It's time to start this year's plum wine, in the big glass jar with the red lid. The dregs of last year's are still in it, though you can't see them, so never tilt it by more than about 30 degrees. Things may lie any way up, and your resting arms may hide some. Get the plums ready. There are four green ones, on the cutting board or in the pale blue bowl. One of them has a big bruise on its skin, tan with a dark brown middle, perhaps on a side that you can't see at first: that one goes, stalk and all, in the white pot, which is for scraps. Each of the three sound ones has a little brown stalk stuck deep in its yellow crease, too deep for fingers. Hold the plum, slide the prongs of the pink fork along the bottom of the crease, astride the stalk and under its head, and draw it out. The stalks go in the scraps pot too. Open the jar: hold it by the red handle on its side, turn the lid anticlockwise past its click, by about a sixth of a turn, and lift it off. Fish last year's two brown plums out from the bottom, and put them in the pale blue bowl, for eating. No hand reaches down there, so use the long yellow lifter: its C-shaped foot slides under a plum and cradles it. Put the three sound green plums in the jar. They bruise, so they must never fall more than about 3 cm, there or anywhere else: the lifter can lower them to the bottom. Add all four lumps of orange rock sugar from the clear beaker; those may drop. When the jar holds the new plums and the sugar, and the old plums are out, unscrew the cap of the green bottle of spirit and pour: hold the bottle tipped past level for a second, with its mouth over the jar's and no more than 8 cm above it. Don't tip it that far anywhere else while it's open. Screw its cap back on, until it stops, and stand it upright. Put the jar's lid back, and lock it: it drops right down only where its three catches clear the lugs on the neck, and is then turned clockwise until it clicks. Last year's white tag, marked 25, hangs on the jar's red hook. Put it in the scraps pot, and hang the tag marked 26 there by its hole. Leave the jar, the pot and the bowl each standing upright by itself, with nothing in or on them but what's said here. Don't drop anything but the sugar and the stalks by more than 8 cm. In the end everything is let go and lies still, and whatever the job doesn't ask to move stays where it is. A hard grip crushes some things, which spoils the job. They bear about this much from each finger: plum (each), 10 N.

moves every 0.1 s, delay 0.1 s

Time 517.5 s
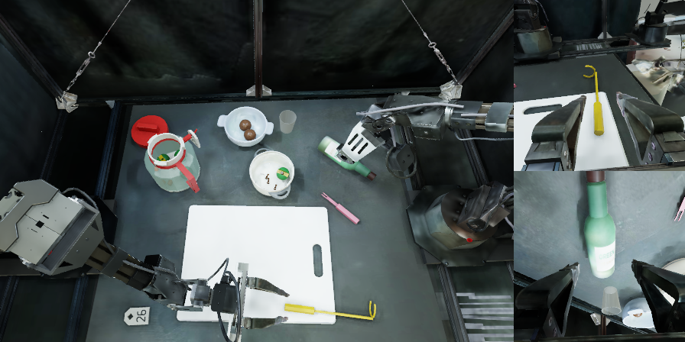C563 R558684358490598517431506427062 L519679262599510489489501401036

R500504501503496499500
R499502500502497499500
R498501500
R498501500
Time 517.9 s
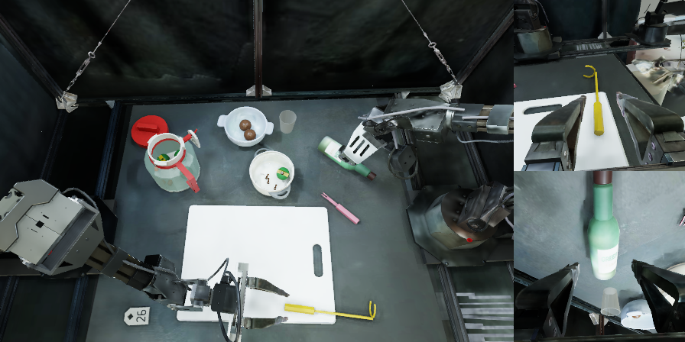C563 R559685358490598520433508426062 L519679262599510489489501401036

R498501500
R498501500
hold
hold
